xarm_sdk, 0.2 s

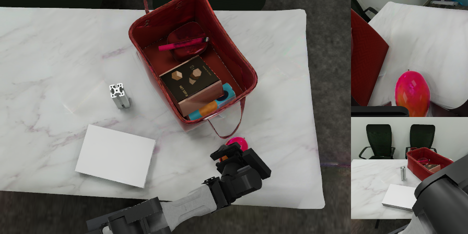R 122 -415 33, 58 -54 -62, -81 -43 -39, 74. Camera 29 -213 1207, 22 -7 -97, -30 -95 0
arm.set_servo_cartesian([122.3, -414.5, 33.0, -147.9, -43.2, -85.3])
arm.set_gripper_position(850)

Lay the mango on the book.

arm.set_servo_cartesian([122.3, -414.6, 33.0, -147.9, -43.3, -85.3])
arm.set_gripper_position(844)
